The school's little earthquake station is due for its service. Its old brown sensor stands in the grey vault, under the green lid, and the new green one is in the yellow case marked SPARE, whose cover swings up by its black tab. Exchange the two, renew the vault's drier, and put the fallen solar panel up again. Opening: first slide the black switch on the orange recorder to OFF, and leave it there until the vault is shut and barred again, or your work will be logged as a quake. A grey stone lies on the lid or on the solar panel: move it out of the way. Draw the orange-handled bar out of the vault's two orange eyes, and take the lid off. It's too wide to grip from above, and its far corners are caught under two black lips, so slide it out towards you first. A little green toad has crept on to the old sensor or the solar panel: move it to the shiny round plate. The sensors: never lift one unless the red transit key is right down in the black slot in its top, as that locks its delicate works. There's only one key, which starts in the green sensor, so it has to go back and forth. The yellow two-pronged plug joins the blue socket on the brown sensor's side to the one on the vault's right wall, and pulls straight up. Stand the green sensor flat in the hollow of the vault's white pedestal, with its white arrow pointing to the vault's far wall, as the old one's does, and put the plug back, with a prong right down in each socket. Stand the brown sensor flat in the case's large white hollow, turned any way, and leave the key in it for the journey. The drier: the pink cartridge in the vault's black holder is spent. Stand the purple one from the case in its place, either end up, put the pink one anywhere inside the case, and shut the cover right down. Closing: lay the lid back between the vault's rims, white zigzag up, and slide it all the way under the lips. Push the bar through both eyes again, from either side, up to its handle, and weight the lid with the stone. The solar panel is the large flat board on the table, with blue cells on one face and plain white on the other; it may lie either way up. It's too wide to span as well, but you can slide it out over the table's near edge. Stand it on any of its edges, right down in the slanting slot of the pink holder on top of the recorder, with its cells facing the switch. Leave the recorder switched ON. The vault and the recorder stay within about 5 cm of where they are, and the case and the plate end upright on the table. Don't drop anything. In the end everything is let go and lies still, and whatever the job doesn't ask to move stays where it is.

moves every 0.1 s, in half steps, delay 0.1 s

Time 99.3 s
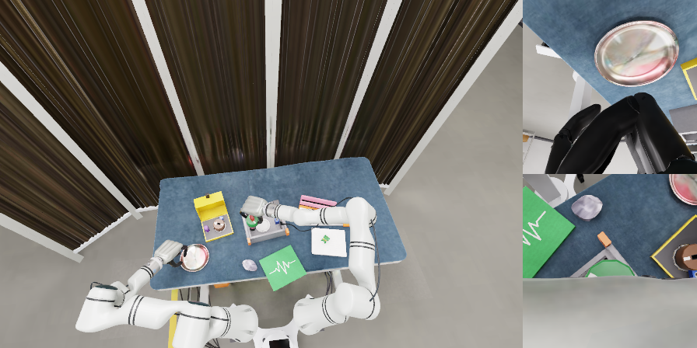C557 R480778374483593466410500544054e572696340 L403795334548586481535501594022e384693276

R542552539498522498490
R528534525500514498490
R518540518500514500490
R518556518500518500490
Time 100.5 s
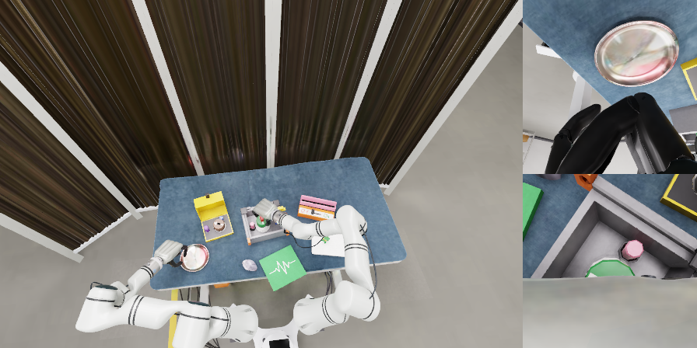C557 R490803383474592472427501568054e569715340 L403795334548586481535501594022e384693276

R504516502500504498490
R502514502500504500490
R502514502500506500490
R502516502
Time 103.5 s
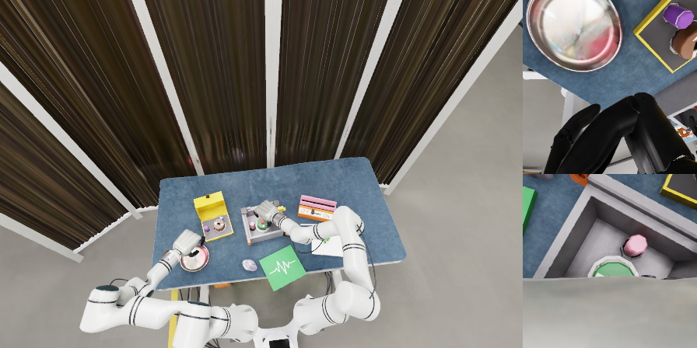C557 R491802382473593473431501573060e569713340 L425790346539592495551482584024e383697277

R542448504 L567502535512514505500
R550452505 L567502535512514505500
R558464502 L567502535512514505505
R566474501 L567502535509514507505
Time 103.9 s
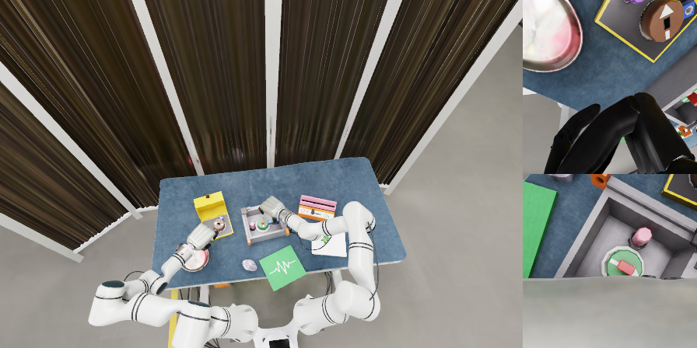C557 R500793382473593474431500572061e576705339 L437790353533594500560478577024e384703282

R570482501 L569504533509516507500
R570486501 L569504533507516507500
R572492501 L567506535507516509500
R574494502 L565504535507516509500
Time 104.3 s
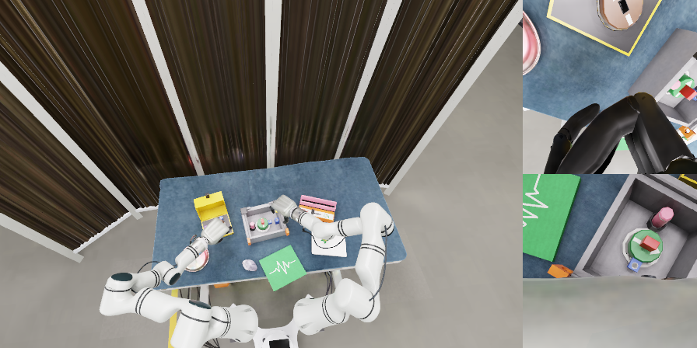C557 R516791382473593474431501572061e590702333 L452791361526597503572479566025e388708290

R572498501 L567506535505518509500
R572500501 L567508535505520511500
R572502501 L567508533505520511500
R574502502 L567508533503520510500
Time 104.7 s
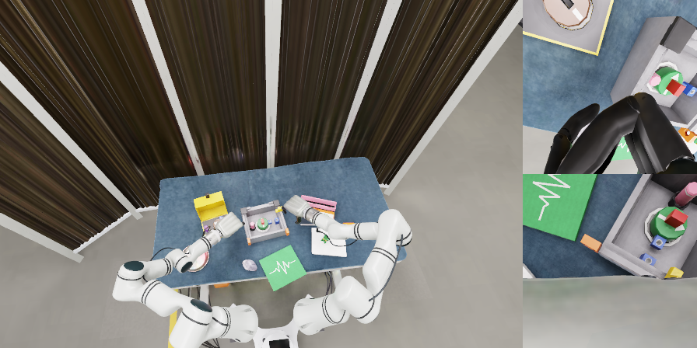C557 R528791381473593474431501572061e601703326 L463793368519598504580482557025e393711299

R576504502 L567510535503522512500
R574506504 L565510533503522512500
R574508504 L563512529501522512500
R568510501 L560514526499522512500
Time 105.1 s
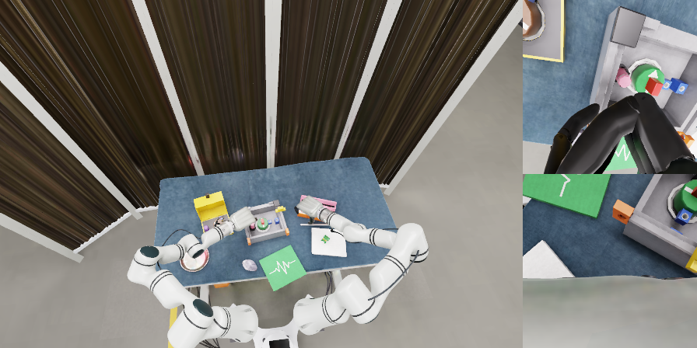C557 R544793381474593474431501572061e612713310 L476795376511599502590489543025e403710312

R560510500 L554512524501520512500
R542506500 L539508514503516508500
R510498499497504508500 L531512509499514506500
R496496502 L527514511499512508500
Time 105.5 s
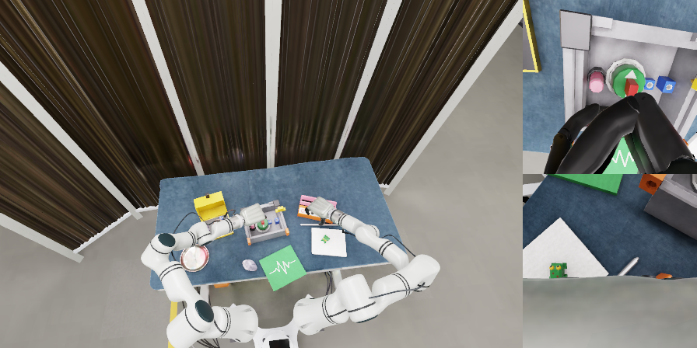C557 R552795380474593474431502573061e616725299 L483797380505600501594495534025e413708320

R494494503 L527512511501512508500
R494494501 L521510506500510504500
R494494501 L516510504500508504500
R496496502 L516508502500506504500
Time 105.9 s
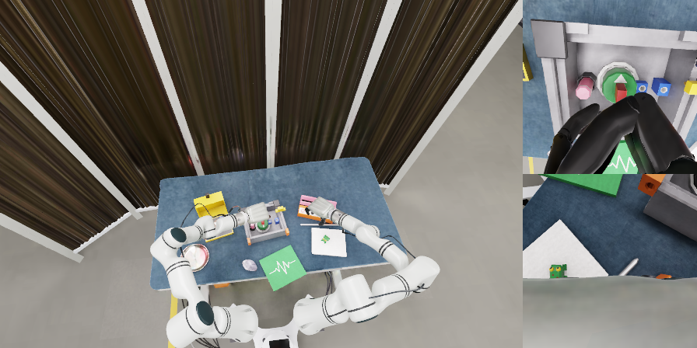C557 R551794380474593474432501573061e616726298 L487799382502600501596498529025e419707324

R498498502 L516508502500506502500
L516508504500506502500
L514508503500508504500
L512506501498506502500
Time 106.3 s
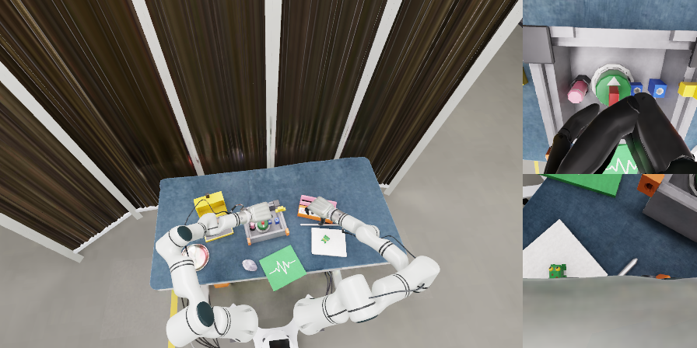C557 R551794381474593474431501573061e616726298 L489800383500600500597500525025e423708325

L506504499
L502504496
L502502496
L502502496
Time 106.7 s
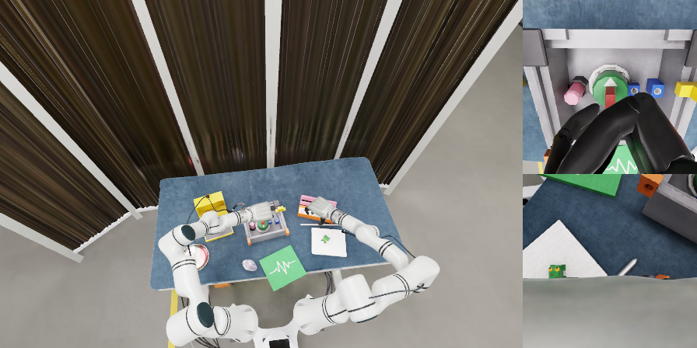C557 R551794381474593474431501573061e616726298 L490800383500600500597500524025e425707326

L502502496
L502502496
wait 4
L500510500
L500518500
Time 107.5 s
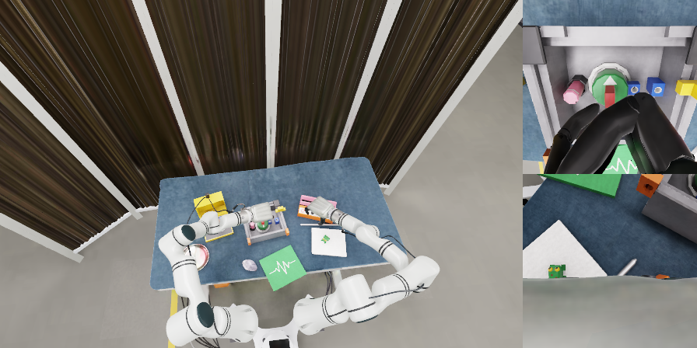C557 R551794381474593474431501573061e616726298 L490801383500600500597500524026e425708326

L498522500
L498520500
L498516500
L498514498
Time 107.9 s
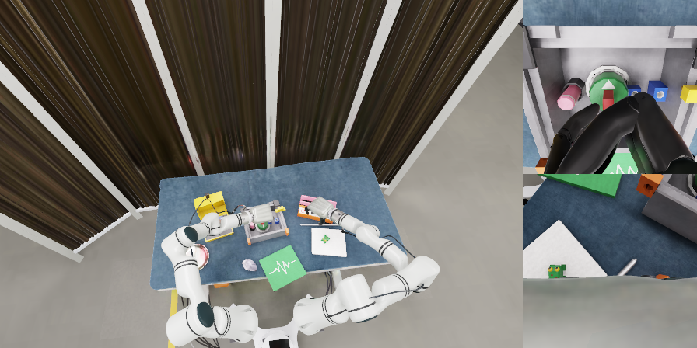C557 R551794381474593474431501573061e616726298 L490804383500600500597500524026e426711326

L496514500
L496514500
L498508500500500500472
L498504498500500500472
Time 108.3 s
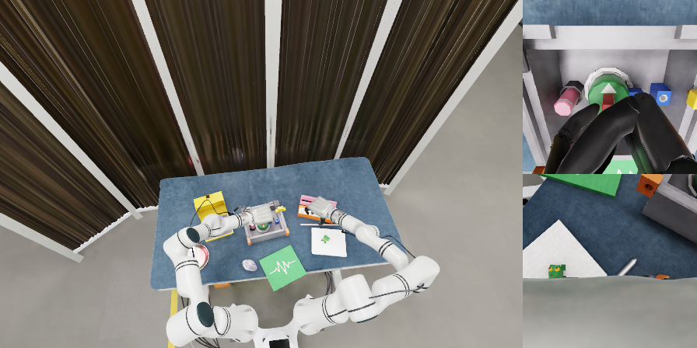C557 R551794381474593474431501573061e616726298 L490807383500600500597500524011e427713326

L498502500500500500493
L498502500500500500493
L498500500500500500493
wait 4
L498486500
L498472500
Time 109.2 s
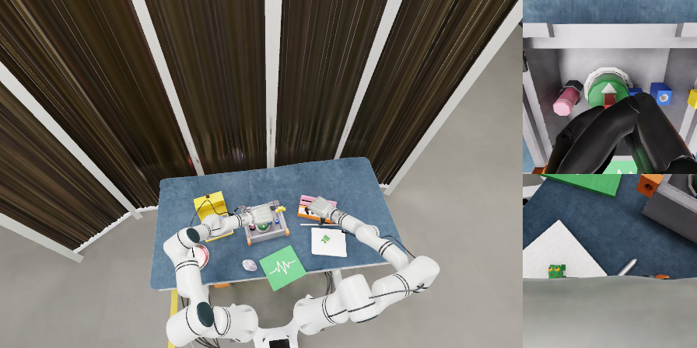C557 R551794381474593474431501573061e616726298 L490806382500600499597500523011e426712326

L499462506
L503460506
L501460506
L501460506
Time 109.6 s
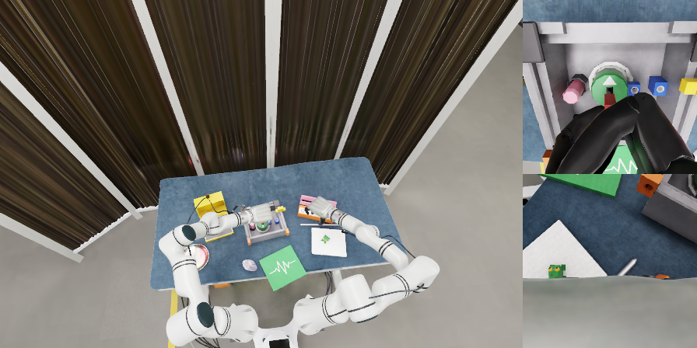C557 R551794381474593474431501573061e616726298 L490800382500600499597501523011e423706325

L495448508502486498493
L489438505502474498493
L461442504498464498493
L449456505496464496493
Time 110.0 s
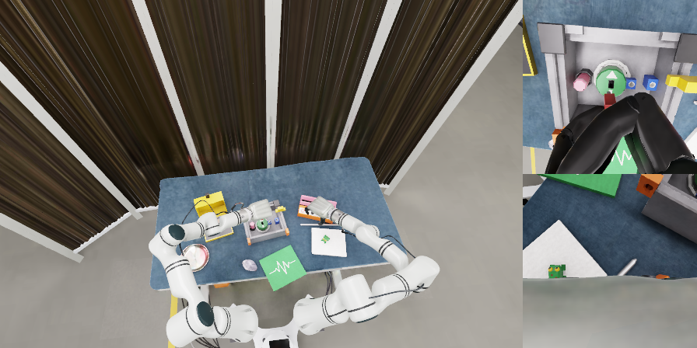C557 R551794381474593474431501573061e616726298 L487789382498600504594500535011e416701322

L458476500493472493493
L454486493493470491493e502450498
L436488499500466498493e512436503
L449490505500472498493
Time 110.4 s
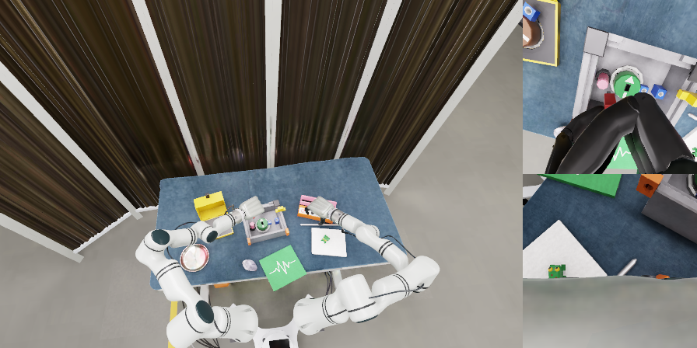C557 R551794381474593474431501573061e616726298 L475786382500600501584499554011e409697318

L451496505500474498493
L439500502500470498493
L449500503500476498493
L449504503500476498493
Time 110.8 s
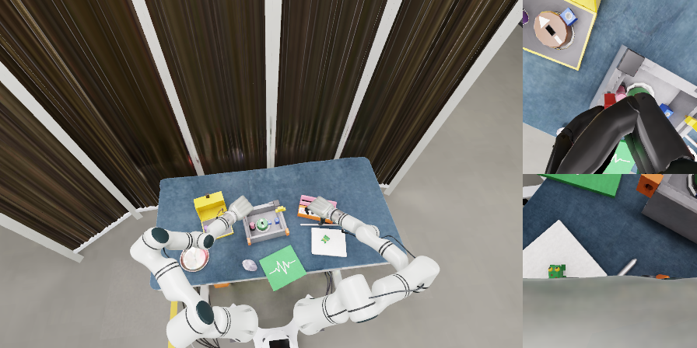C557 R551794381474593474431501573061e616726298 L465785382501600501573498568012e409693317

L438512502500468500493
L448510501500474500493
L454512499500476498493
L442520498502470498493
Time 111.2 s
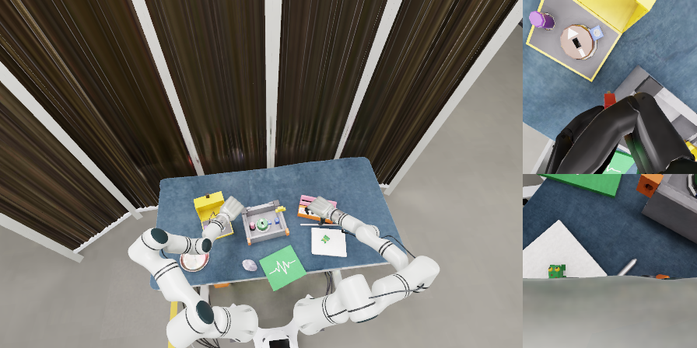C557 R551794381474593474431501573061e616726298 L455787382501600502559497580012e409693317

L452518499500476500493
L460520498500478500493
L458522500500476498493
L456526495500476498493
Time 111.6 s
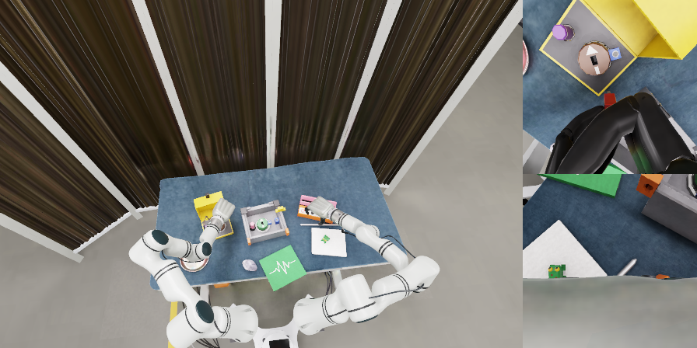C557 R551794381474593474431501573061e616726298 L445792381501600503544497590012e408697317

L474514499500486500493
L482516500500488500493
L484518502500486500493
L486520501500488500493
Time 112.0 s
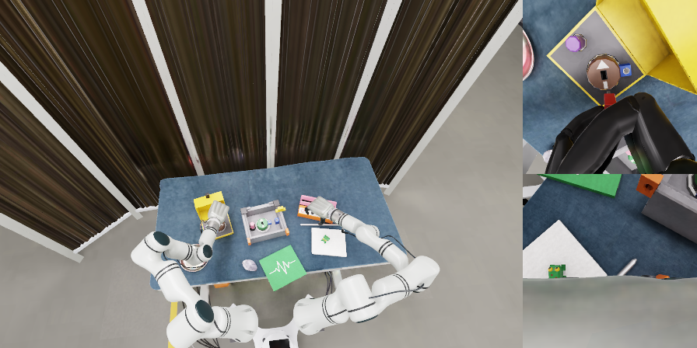C557 R551794381474593474431501573061e616726298 L440795381501600503534497594012e408701317

L488514501500490498493
L488512501500492498493
L490510501500492500493
L492510501500492500493
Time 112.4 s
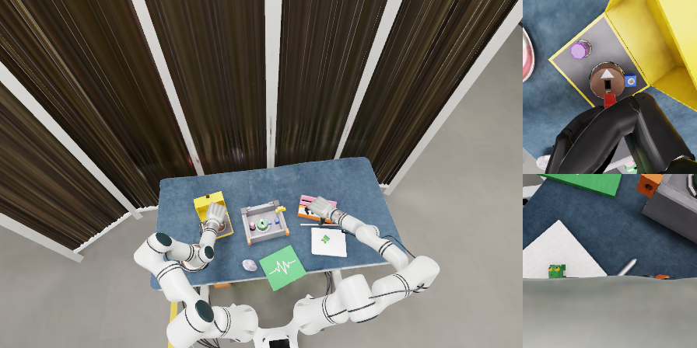C557 R551794381474593474431501573061e616726298 L437798381501600503529497596012e409704318

L494510501500492498493
L496508502502494498493
L498504502
hold
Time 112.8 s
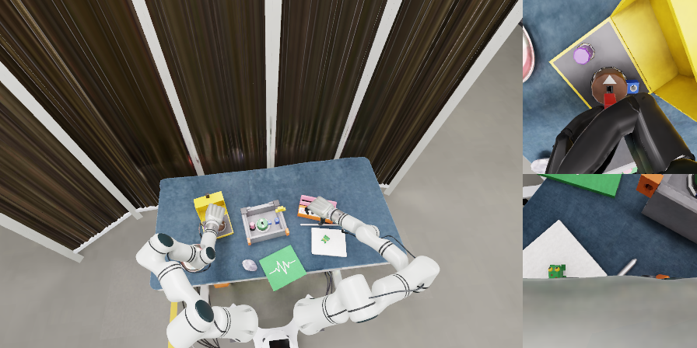C557 R551794381474593474431501573061e616726298 L436800381501600504525496597012e409706318

hold
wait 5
L500506496498500502493
L499510494
L498512496
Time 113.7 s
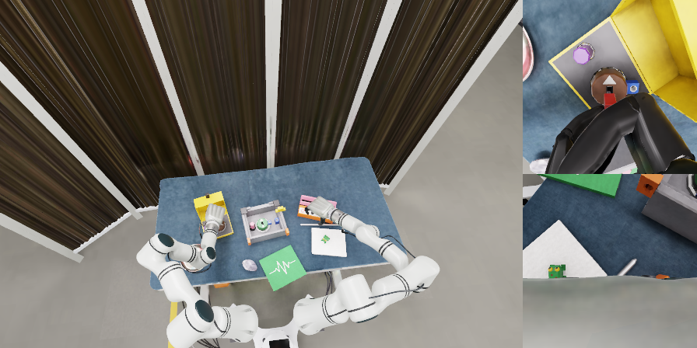C557 R551794381474593474431501573061e616726298 L436800381501600503525497597012e409707318

L496512498
L496512498
L498512498
L498516498
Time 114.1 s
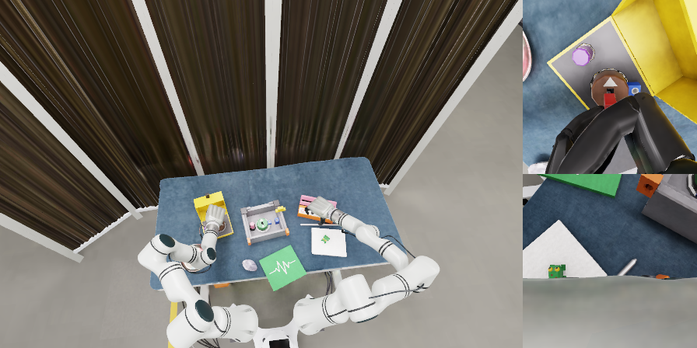C557 R551794381474593474431501573061e616726298 L436802381501600504525496597012e410709318

L498518498
L498516496
L500514496
L498516498
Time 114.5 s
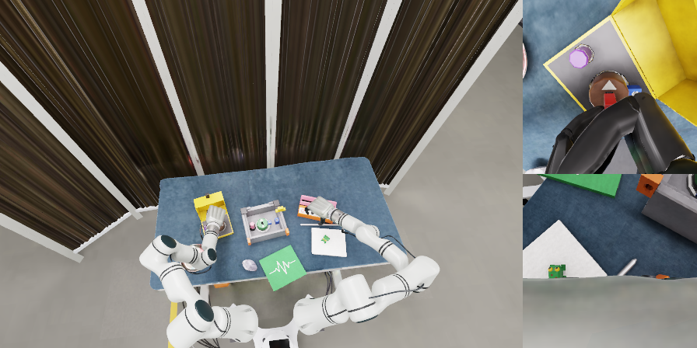C557 R551794381474593474431501573061e616726298 L436805381501600504525496597012e410711318

L498516498
L498510496
L500504496
hold
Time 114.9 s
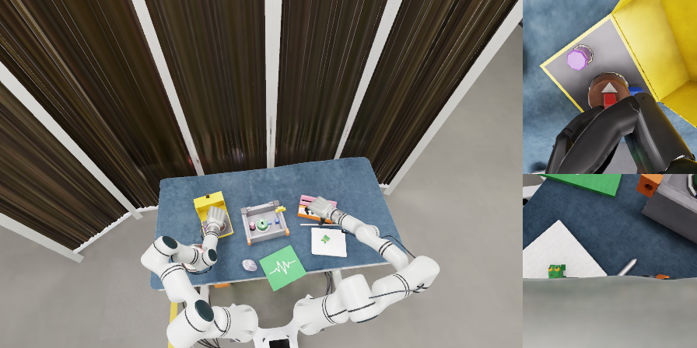C557 R551794381474593474431501573061e616726298 L436806381501600503525497597012e410712318

L498502498
L498502498
L498502498
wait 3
L498502498500502500520
L498502498500502500520
L498500500500500502511
L500496504
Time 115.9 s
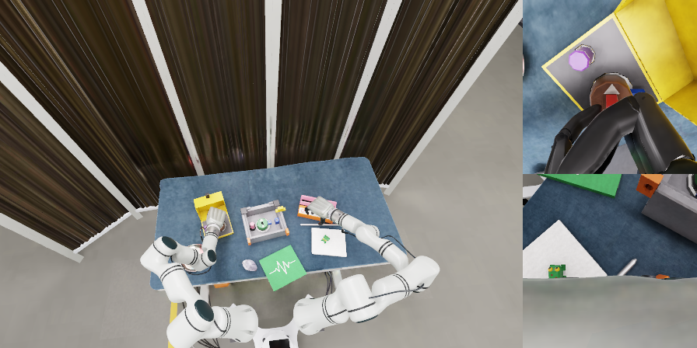C557 R551794381474593474431501573061e616726298 L435807381500600503525497597021e410713318

L502496502
hold
hold
L502478502500498500500
L502458502
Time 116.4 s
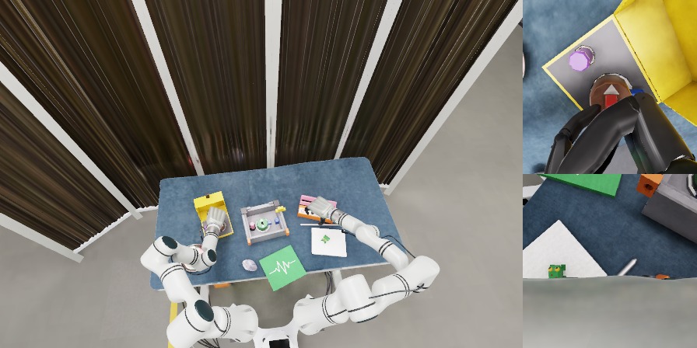C557 R551794381474593474431501573061e616726298 L436806380500600502525498597021e412711319

L528442503500482504505
L552438499499468508505
L577454496498470504507
L571472493498472504506
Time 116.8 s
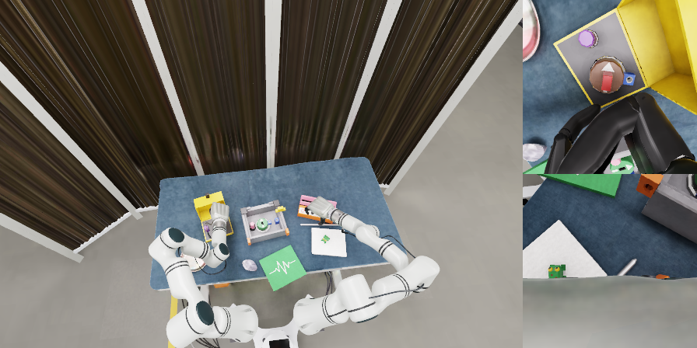C557 R551794381474593474431501573062e616726298 L444794381495600502508498600024e422707324

L563482492497476506500
L567488493497476506506
L573492492497474506506
L571496489498478504505
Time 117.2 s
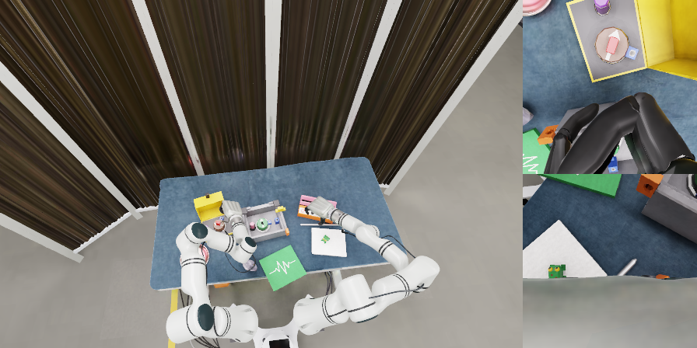C557 R551794381474593474431501573062e616726298 L457790381491600500489499599028e441710328

L569508489496482504500
L569518491498484504500
L569522489498486502500
L543516490498492502500
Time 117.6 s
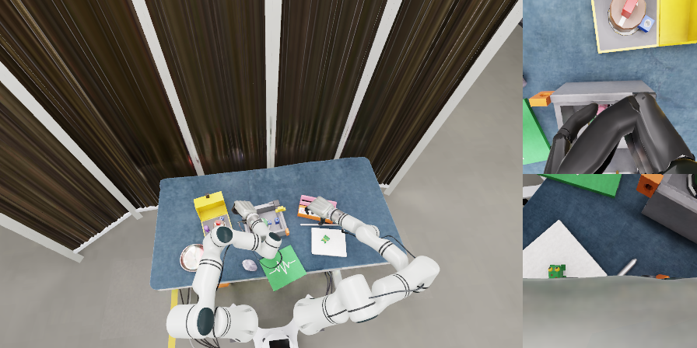C557 R551794381474593474431501573062e616726298 L471792380488599498476499597029e459716327

L527524493
L519532494
L519534494
L514526497
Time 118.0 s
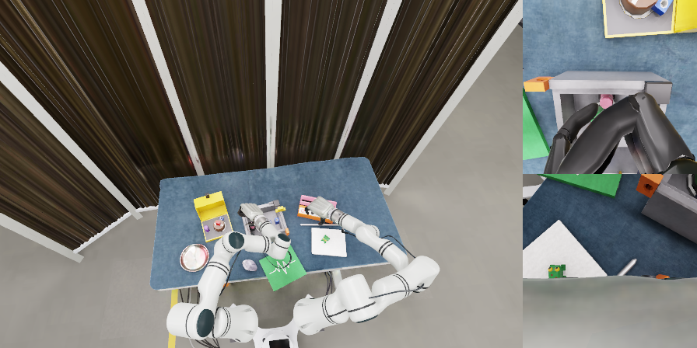C557 R551794381474593474431501573062e616726298 L475797380489599498475500597029e466719324

L510522497
L508518497
L508516497
L508514499e519500492
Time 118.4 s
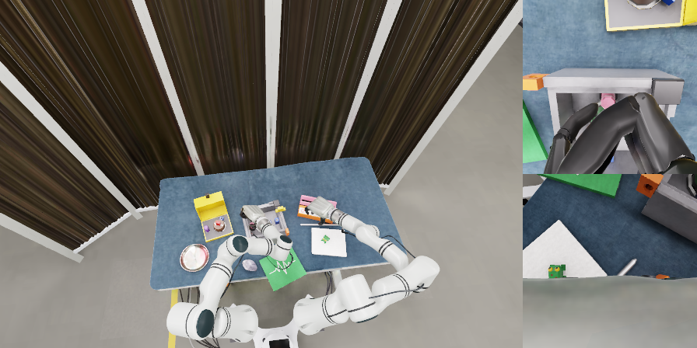C557 R551794381474593474431501573062e616726298 L476800380489599498475500597029e469722322

L508516497e519498492
L508514497
L504510496
L502506496
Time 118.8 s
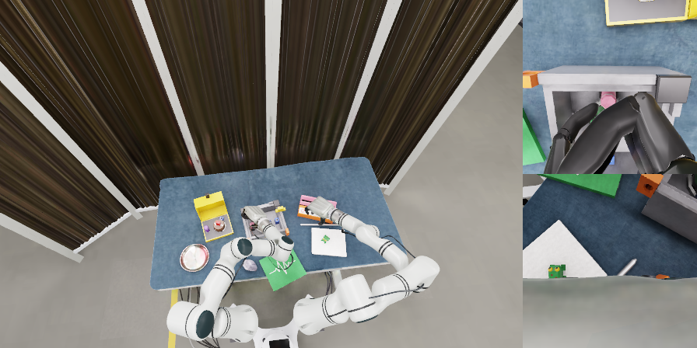C557 R551794381474593474431501573062e616726298 L477802380489599498475499597029e471722321

L500504496
L500504496
L500502496
hold
hold
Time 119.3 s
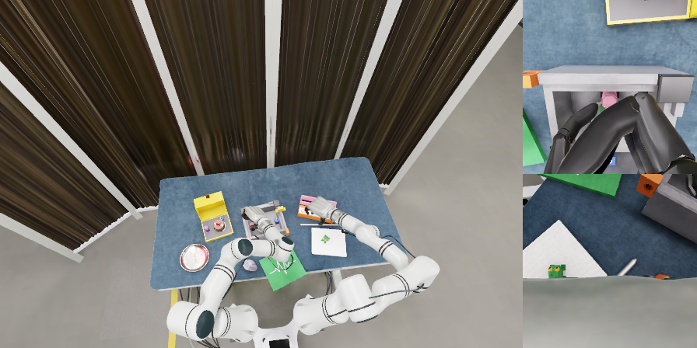C557 R551794381474593474431501573062e616726298 L478802379488599497476500597029e472723321

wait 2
L500512500
L500520500
L502520498
L502516500
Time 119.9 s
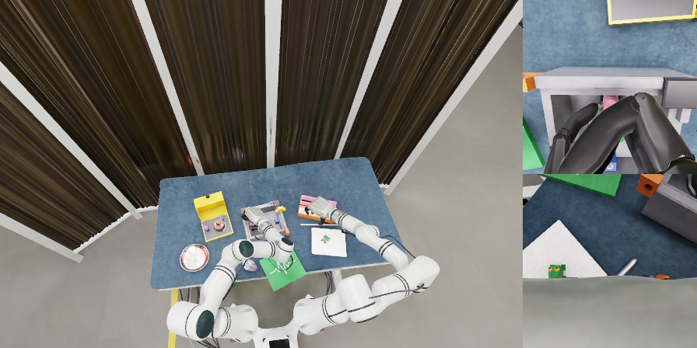C557 R551794381474593474431501573062e616726298 L477806379488599497475500597029e472725320

L502512502
L502512502
L502512502
L502512500
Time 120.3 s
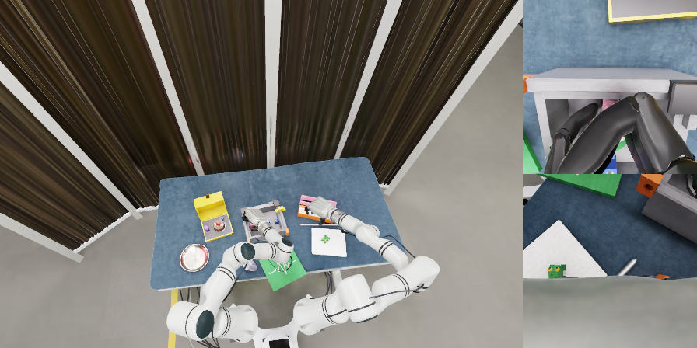C557 R551794381474593474431501573062e616726298 L477808379488599497475500597029e473726318

L502506502500502500476e508496497
L500502502500502500476e508492501
L500498504500500500493
L500496504500500500494
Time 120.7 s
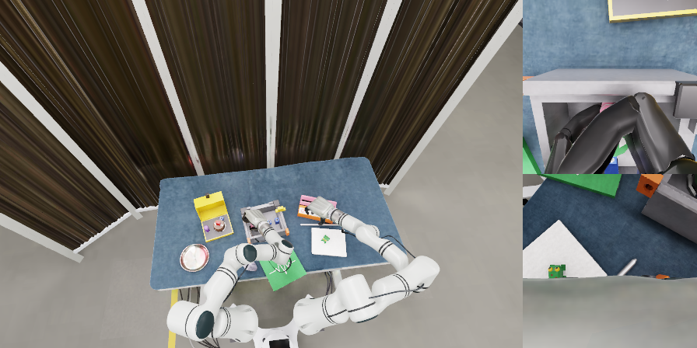C557 R551794381474593474431501573062e616726298 L478809379488599497476500597018e474727318

L502498502500500500494
hold
hold
hold
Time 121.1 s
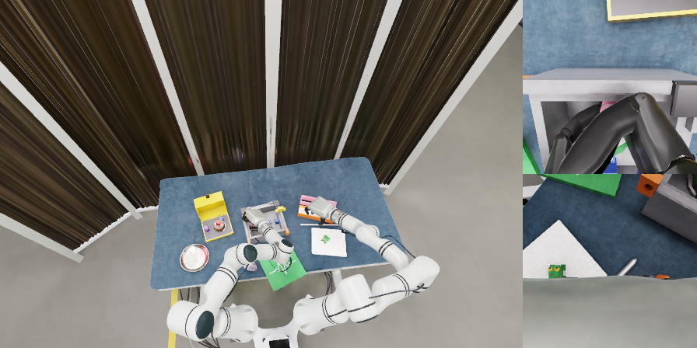C557 R551794381474593474431501573062e616726298 L478809379488599497476500597018e474726318

hold
L500484500
L500470500
L498458504
L498456502
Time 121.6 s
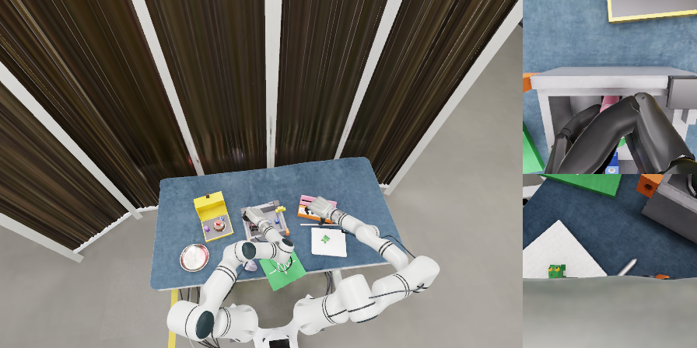C557 R551794381474593474431501573062e616726298 L478803379488599497477501597018e472720321

L494440503500504500490
L490426503500508500490
L467410505502508498490
L453406503502508498490
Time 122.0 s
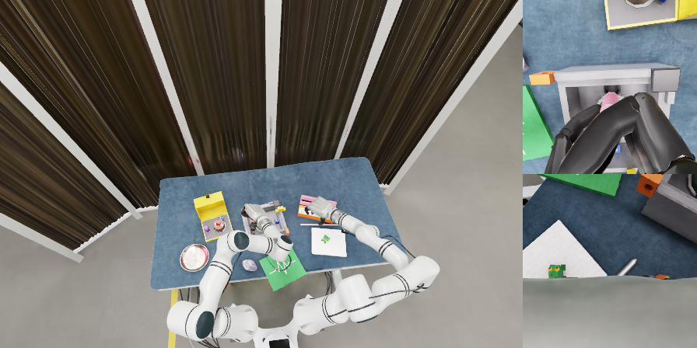C557 R551794381474593474431501573062e616726298 L476791378488599497483501599018e465710326

L437428506502506500490
L431458503502506500490
L432472501500506500490
L433498503500506500490
